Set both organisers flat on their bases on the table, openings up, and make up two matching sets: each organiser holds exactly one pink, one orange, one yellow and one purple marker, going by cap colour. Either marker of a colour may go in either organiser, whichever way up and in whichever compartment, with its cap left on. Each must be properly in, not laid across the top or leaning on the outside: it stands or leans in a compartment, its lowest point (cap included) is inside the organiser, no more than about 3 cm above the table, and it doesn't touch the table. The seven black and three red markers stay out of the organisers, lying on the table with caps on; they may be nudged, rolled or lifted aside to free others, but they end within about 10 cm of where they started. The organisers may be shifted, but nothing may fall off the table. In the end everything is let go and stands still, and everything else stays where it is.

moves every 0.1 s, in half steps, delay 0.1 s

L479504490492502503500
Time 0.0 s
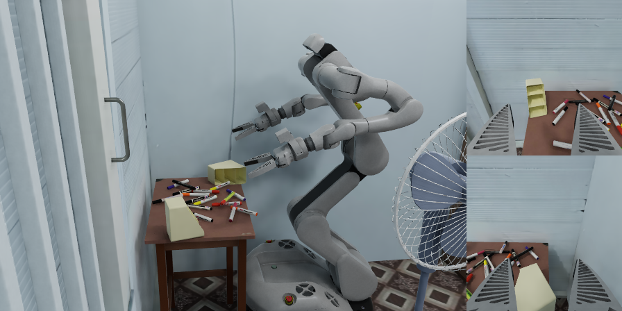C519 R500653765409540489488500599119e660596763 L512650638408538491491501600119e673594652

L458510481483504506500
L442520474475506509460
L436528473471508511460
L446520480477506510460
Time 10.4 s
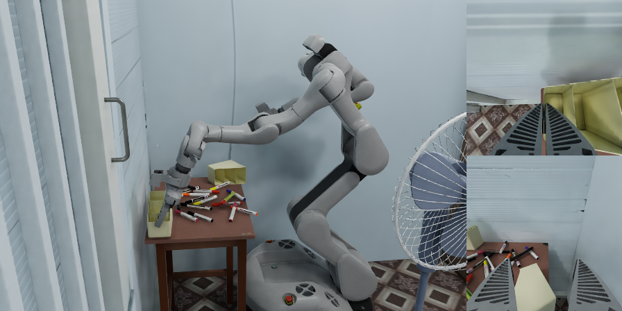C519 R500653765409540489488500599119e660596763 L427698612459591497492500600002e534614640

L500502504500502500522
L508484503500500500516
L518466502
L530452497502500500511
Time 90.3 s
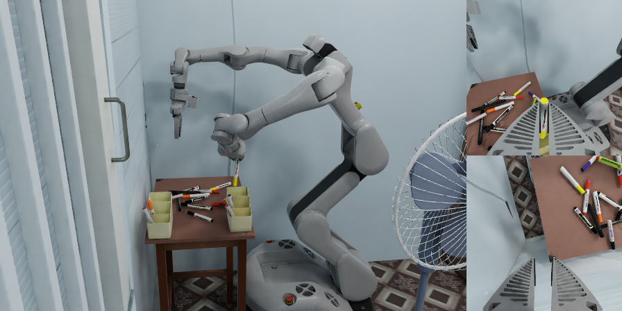C519 R430658768493600495490494401032e506568784 L504645658514560579598503481014e563550587

L508502497510492497490
L510504499510492497490
L508504499510492497490e496500502
L508504499510492497490e489498505
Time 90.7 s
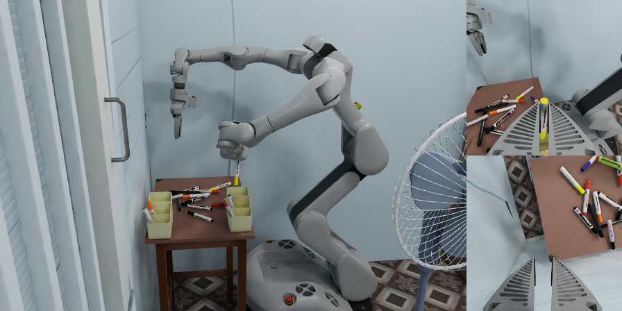C519 R430658768493600495490494401032e506568784 L507646658510552585599500488014e564552586

L494490499506498505490
L490490501
L494496499
L496496500
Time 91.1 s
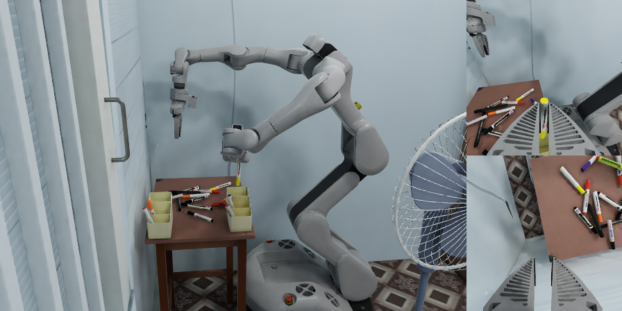C519 R430658768493600495490494401032e506568784 L507646657509551586599502489014e563552586

L496496500
L496496502
L496498502
L498498500
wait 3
L502522498500498496490
L506544497503498492490
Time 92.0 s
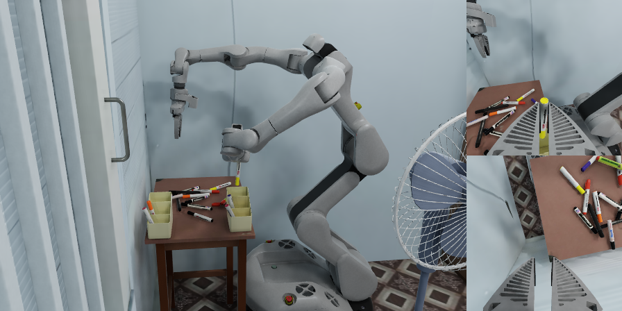C519 R430658768493600495490494401032e506568784 L506646657508550586599502489014e562553587

L508568497501500494490
L508580497
L508556499
L510558499e457532522
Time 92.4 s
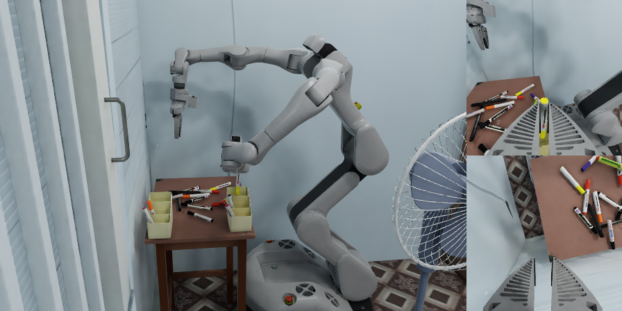C519 R430658768493600495490494401032e506568784 L507658656509550586599500490014e555559590

L502566498e453544525
L506554501
L508556501
L504564498
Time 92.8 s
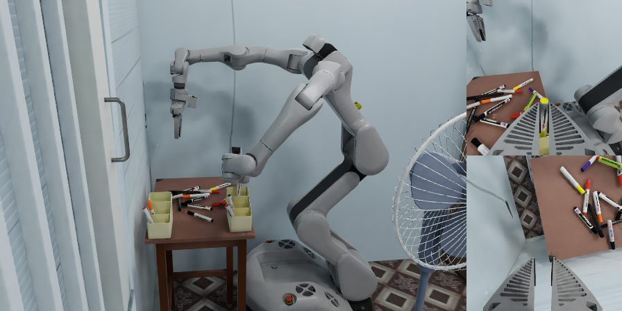C519 R430658768493600495490494401032e506568784 L506667656509550586600500490014e549565593

L508562499
L512550501
L506528501500500498519
L504512500500500498519
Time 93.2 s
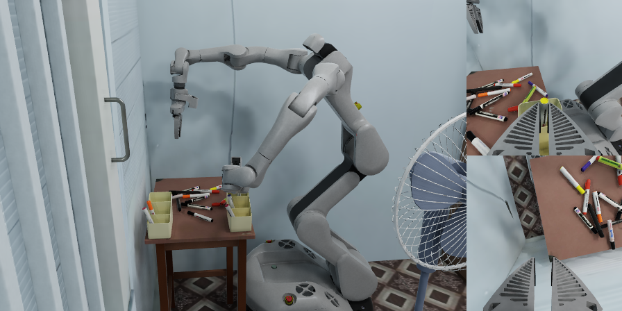C519 R430658768493600495490494401032e506568784 L506676656509550586600500490015e545573596

L503486488500500498516
L501468476
L490452481
L483442494500500500500
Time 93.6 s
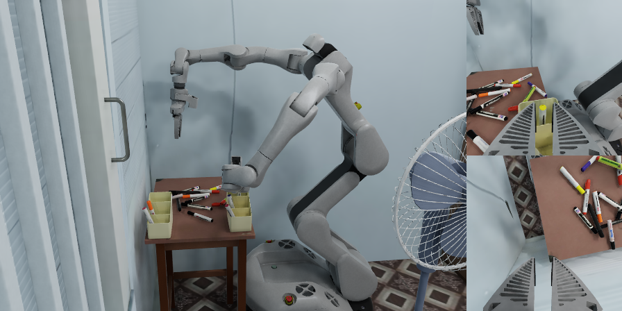C519 R430658768493600495490494401032e506568784 L507673653509549587599499490031e545572595

L477460528500506500495
L476486556500510500495
L478498572500512500500
L491502545500508500500
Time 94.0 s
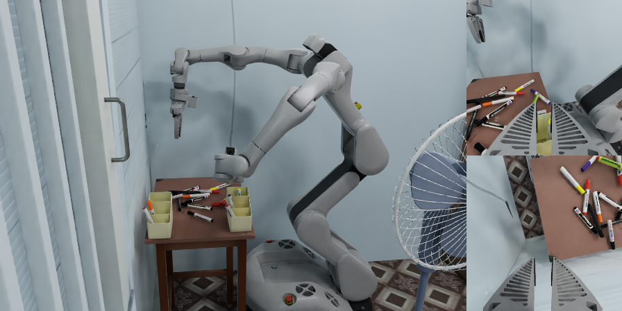C519 R430658768493600495490494401032e506568784 L502666660512549587599501486026e544567596

L493510546498506500500
L486514557498508500500
L482512571498512500500
L489512543498506500500
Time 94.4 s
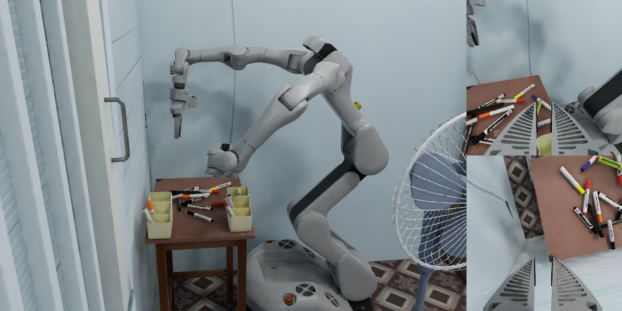C519 R430658768493600495490494401032e506568784 L498666670516549586598502481026e538567601

L489514543498506500500
L486518557496510502500
L478520570496512504500
L492518541496508502500
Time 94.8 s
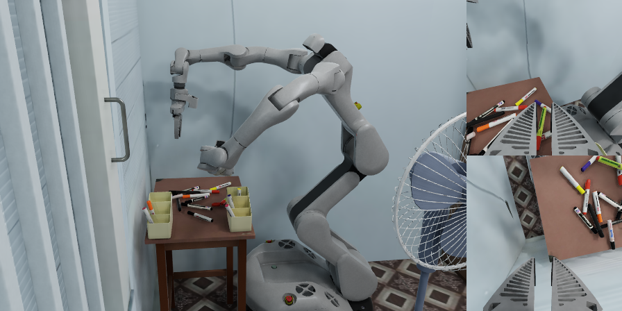C519 R430658768493600495490494401032e506568784 L494668681519550584597504475026e532568608

L492520539494508501500
L482524552492510503500
L477526568491512505500
L490522541494508503500
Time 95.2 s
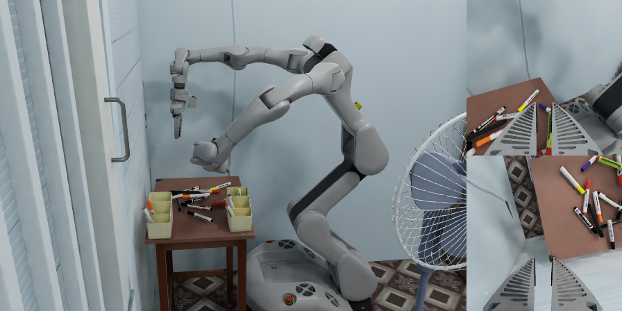C519 R430658768493600495490494401032e506568784 L490671691523553581595506469026e527569615

L490522539491510505500
L483528550489512507500
L477530566487516509500
L490524539489510505500
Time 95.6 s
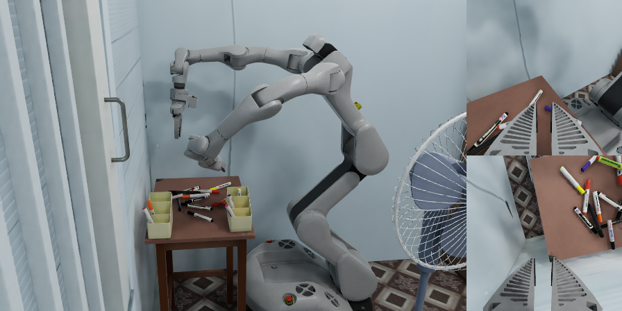C519 R430658768493600495490494401032e506568784 L486675702527560576592509461026e522569626

L488526539487512509500
L479534544481516512500
L477526546483514512500
L480526540480516514500
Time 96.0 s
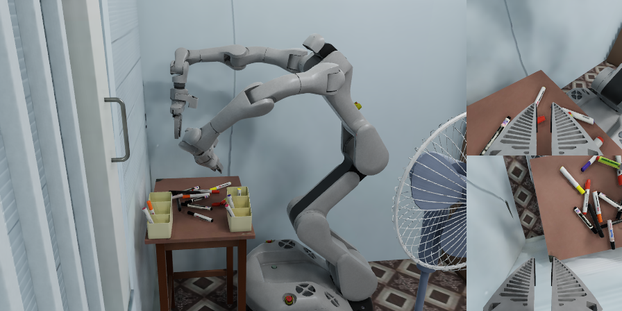C519 R430658768493600495490494401032e506568784 L483679710528567568588511453026e518569636

L478532538474518517500
L478532538470520519500
L480530532470520519500
L482528522470518519500
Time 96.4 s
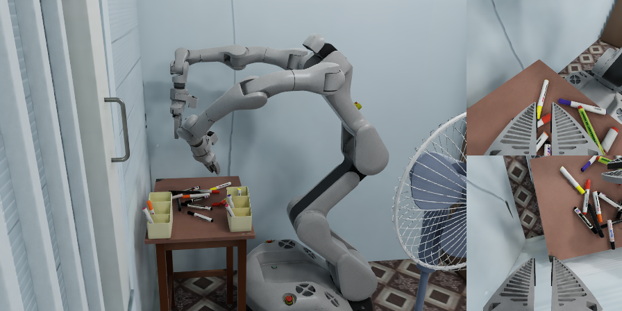C519 R430658768493600495490494401032e506568784 L479685717528580553580511441026e516565649

L484526518468518519500
L488522515466518518500
L491522513466518518500e509478563
L491522507476512514500e507494543
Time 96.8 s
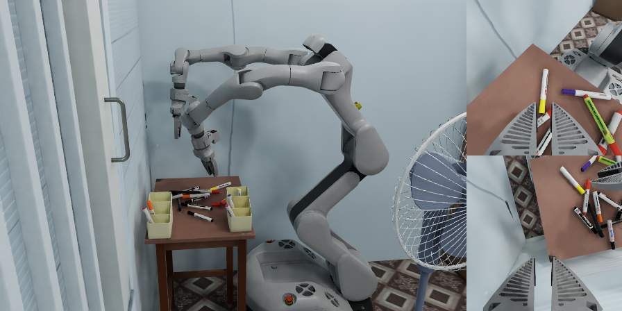C519 R430658768493600495490494401032e506568784 L476690720522593531570507429026e517561663

L496520504487506505500
L496520498492502503500
L500518500494502503500
L500518496494502503500
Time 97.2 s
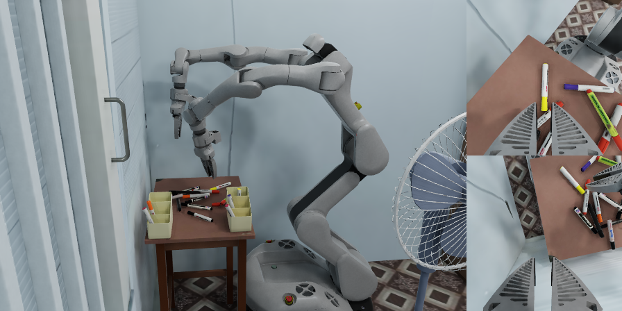C519 R430658768493600495490494401032e506568784 L475693722519596522567504426026e518561669

L498516498494502503500
L496518498494502503500
L496514498494502503500
L499510494
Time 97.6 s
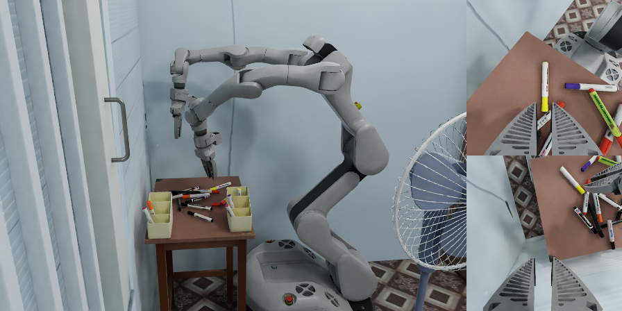C519 R430658768493600495490494401032e506568784 L475695723517597519566503425026e518562671

L499506492
L499506492
L499504492
L499504492
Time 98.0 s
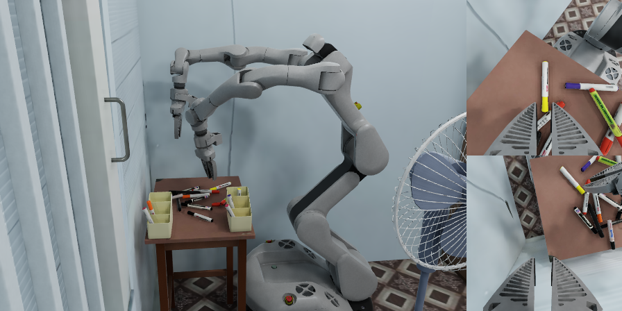C519 R430658768493600495490494401032e506568784 L475696723517597518566502425026e519562672

L498502496
hold
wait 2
L504526502496500502500
L507550507492500503500
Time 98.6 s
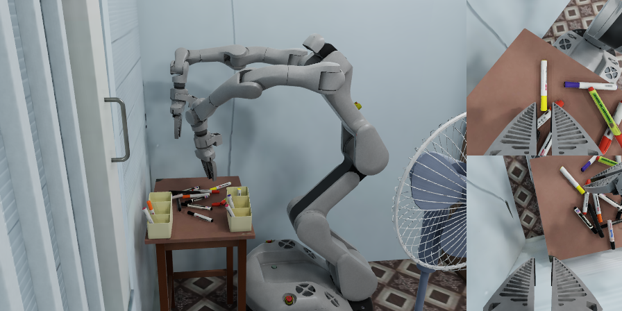C519 R430658768493600495490494401032e506568784 L475697722517597517566502425026e519563673

L511558511
L511552511
L507538507
L509526507e501528494
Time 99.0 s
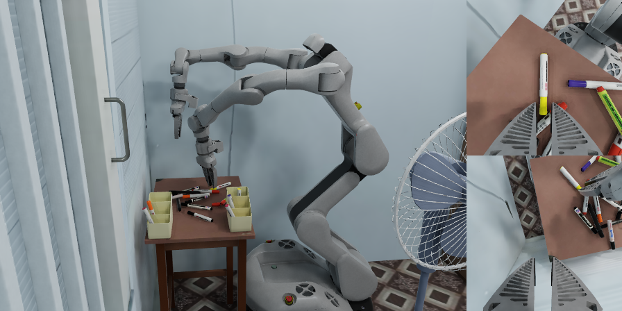C519 R430658768493600495490494401032e506568784 L476706722515598513566500425026e520570677

L508516505e499518490
L506514499
L502506498500498498481
L502502500500498498481
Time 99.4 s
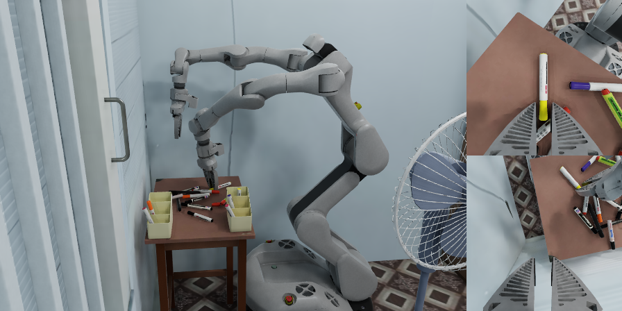C519 R430658768493600495490494401032e506568784 L476709723515598513566500424020e520573676

L502500504500500500494
L504500504
L500484500502502500500
L495468493504504500495
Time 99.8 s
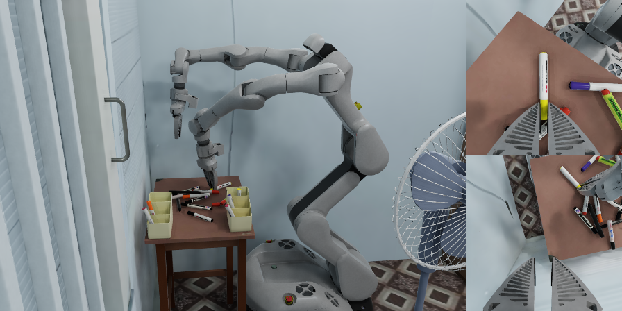C519 R430658768493600495490494401032e506568784 L477709723516598513566500424013e520573675

L473450471512514505490e479456435
L460442456519522510504e477452415
L458450437519520512500
L462456438515516512500
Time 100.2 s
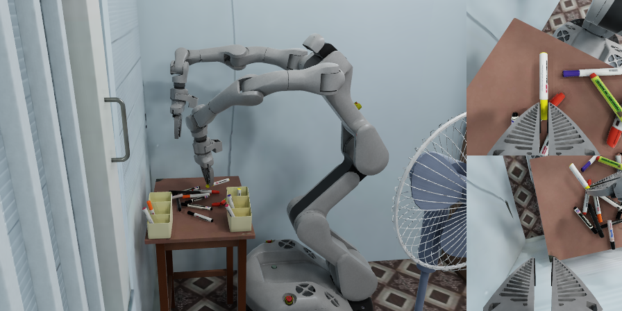C519 R430658768493600495490494401032e506568784 L471700715512597521555511417013e517565664

L464458442513514511500
L476472463509508509490
L478472463509508509490
L473468453509512513504
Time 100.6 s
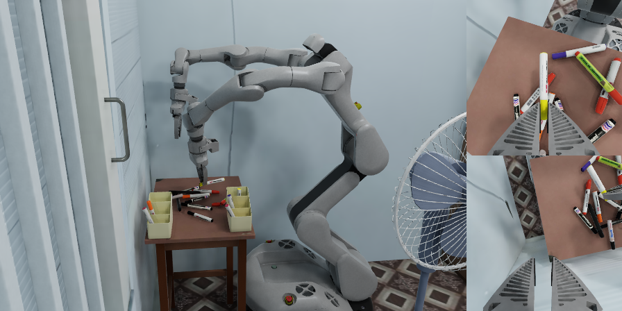C519 R430658768493600495490494401032e506568784 L465695707507596526549519415013e516560654

L468464440510512515500
L480474464507506509500
L480474462507506509500
L475468455508510515500e510478443
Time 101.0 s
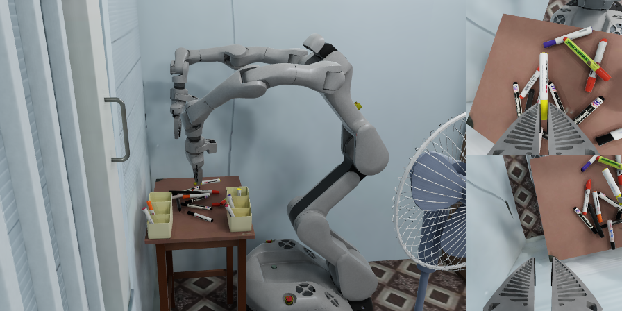C519 R430658768493600495490494401032e506568784 L459689697500595531540528413013e517555645

L470464441508510517500e515474431
L482474464507504511500
L484474464507504511500
L477468453508506517500
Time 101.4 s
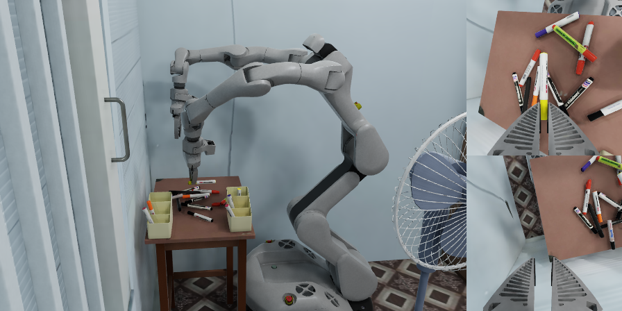C519 R430658768493600495490494401032e506568784 L455685688493594534533535412013e519551636

L470462441508508521490
L480472464507504513504
L480472464504504515500
L477468451504506521500
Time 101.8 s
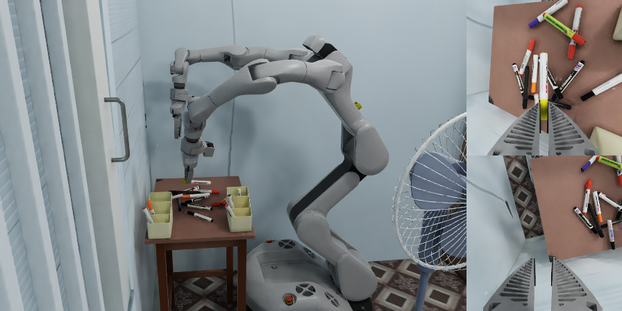C519 R430658768493600495490494401032e506568784 L450680679484591538525541412013e523547627

L468460440505506525500
L478470463506502515500
L480472464504502517500
L475468453503506524500
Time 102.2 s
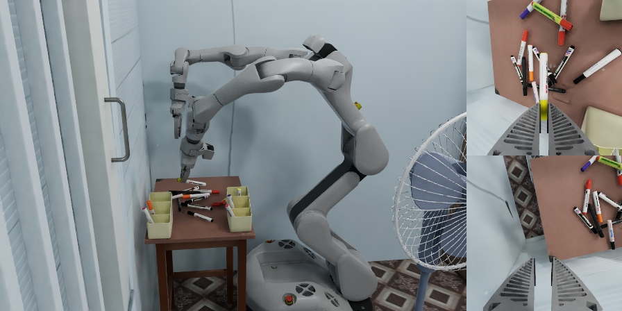C519 R430658768493600495490494401032e506568784 L445675670474587542515546413013e528544618

L471464449503504524500e541496440
L471460447505504527500e547500437
L474460443505506531500
L481468454503504524500
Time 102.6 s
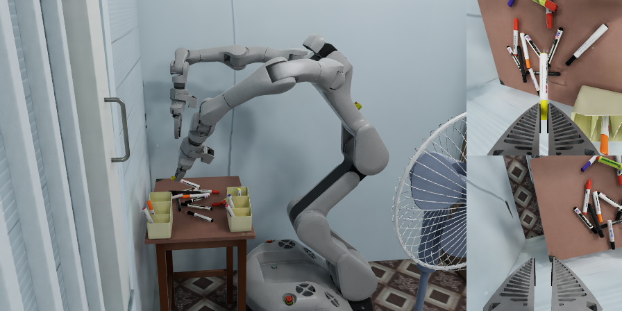C519 R430658768493600495490494401032e506568784 L440669660461581544502549413013e535543608

L478460457503504528500
L477458449500506534500
L476454443500506538500
L477454447500506540500
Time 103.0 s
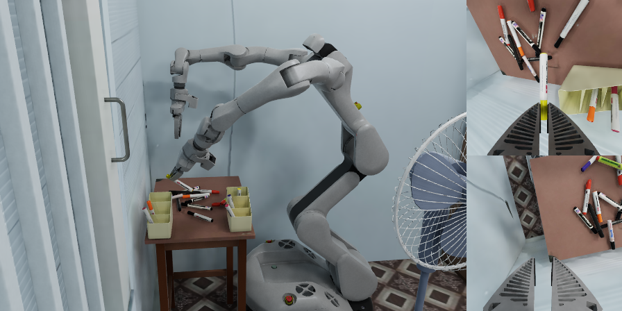C519 R430658768493600495490494401032e506568784 L436661648445569547485547413013e546545598

L481458452500506540500
L485460454500506538500
L488466459498506538500e546538467
L494474461496506538500e539542474
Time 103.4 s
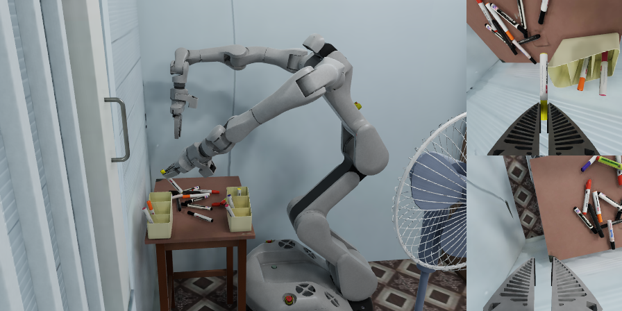C519 R430658768493600495490494401032e506568784 L432654640432555548470539413013e554549591

L500480464496506538500
L502484466494506538500
L503488468492506537500
L505492472492506535500
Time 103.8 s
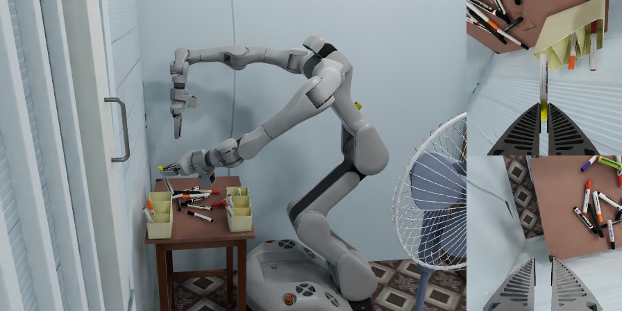C519 R430658768493600495490494401032e506568784 L431649633422537550456524414013e558557588

L499500476495504524500
L490504481497502510500
L487504487500502504500
L487498489
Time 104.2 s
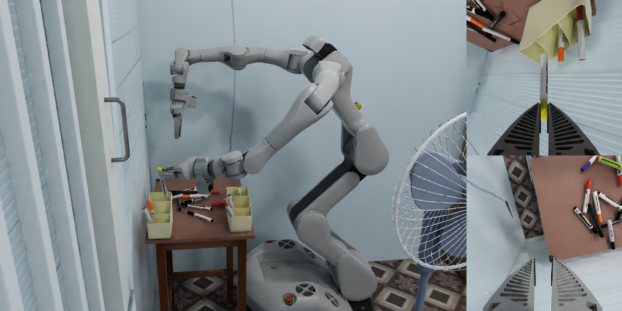C519 R430658768493600495490494401032e506568784 L430648629419527551451515414013e556563588

L491502491e479502510
L491500491500500502500e481500510
L487490495
L487490493500500504500
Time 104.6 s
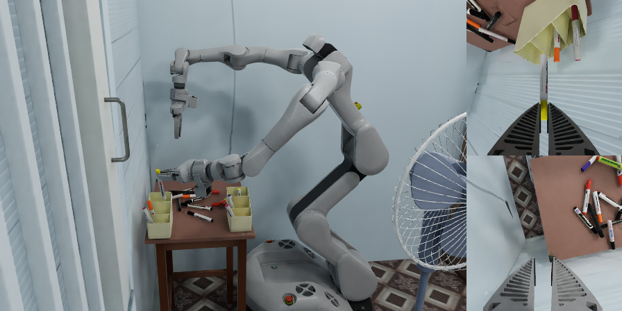C519 R430658768493600495490494401032e506568784 L428649626418527551450514414013e553564590

L491496493500500504500
L494498495
hold
hold
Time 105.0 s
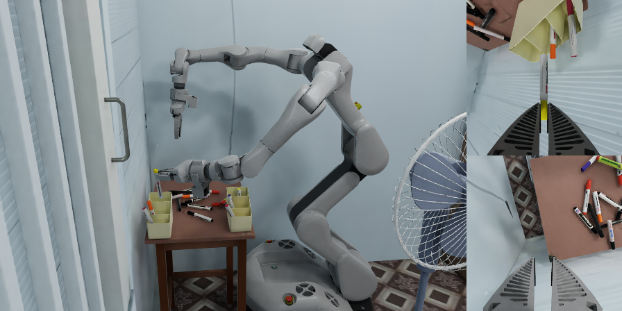C519 R430658768493600495490494401032e506568784 L427649625418526551450512414013e552564591

L498496502
L498496502
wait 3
L504524502
L508548503500496500500
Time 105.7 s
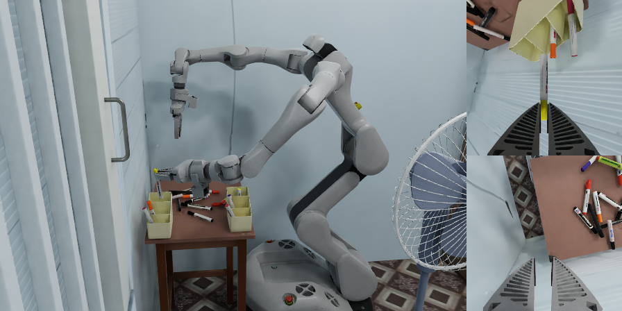C519 R430658768493600495490494401032e506568784 L427649625418525551450513414013e551565591

L513574505
L512580505
L510558505
L511562507
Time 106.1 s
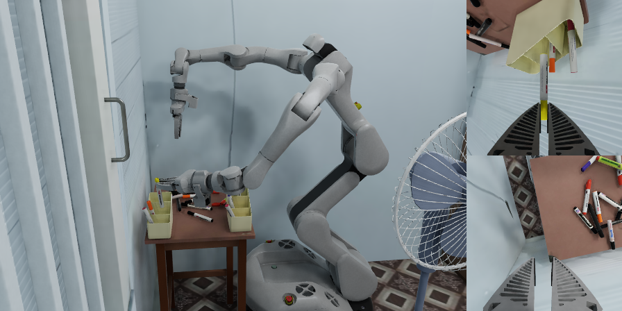C519 R430658768493600495490494401032e506568784 L428660626417525550452513413013e547573594

L507566507
L511558507
L513560509
L508562505
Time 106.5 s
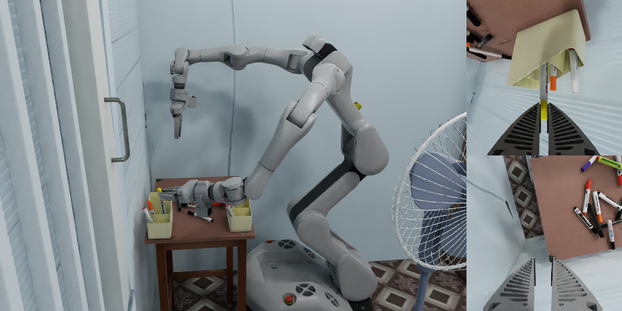C519 R430658768493600495490494401032e506568784 L429670627417525550452513413013e544582598

L511564507
L511552507
L506528505500502498520
L504512502500502500520
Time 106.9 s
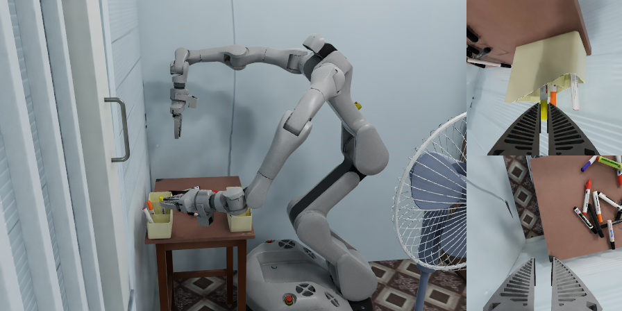C519 R430658768493600495490494401032e506568784 L430679628417525550451513413015e543590602

L515492490500500500513
L530476483e528468463
L536448484498498500493e542438444
L540432486500498500493
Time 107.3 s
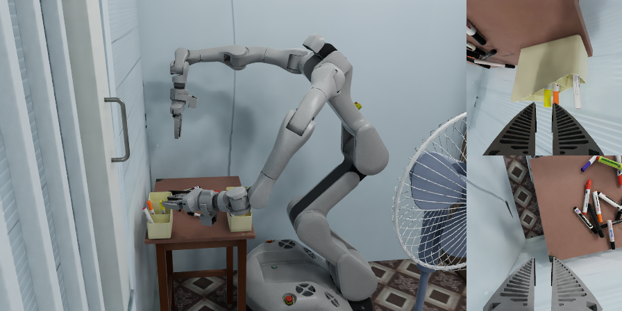C519 R430658768493600495490494401032e506568784 L435677628418525551451513414029e546587599

L522442518500498496500
L503462547501500494500
L497470568501502494500
L503484571499502492500
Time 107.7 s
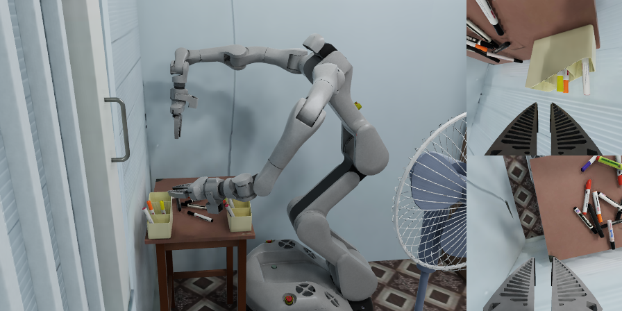C519 R430658768493600495490494401032e506568784 L439668635419528551451515414023e551575592

L506492573499502488500
L506494573499502488500
L508498573497502488500
L512504576495500487500
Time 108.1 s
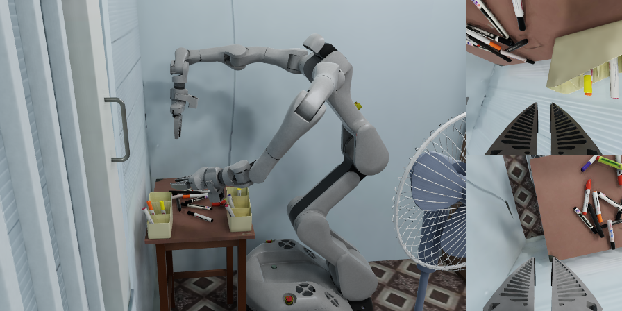C519 R430658768493600495490494401032e506568784 L440668650421534551452518414023e551569591

L514504578495500487500
L518506578495500487500e496484502
L522510577496500485500e494488503
L526518573496500485500
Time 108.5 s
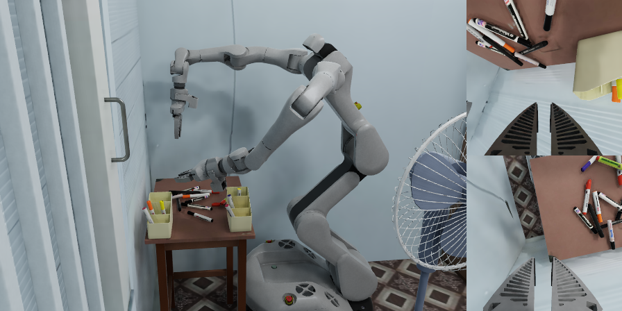C519 R430658768493600495490494401032e506568784 L442668663423541549455520413023e549565592

L529520571494498485500
L528516573494496485500
L530516574494496483500
L533520572492492483500
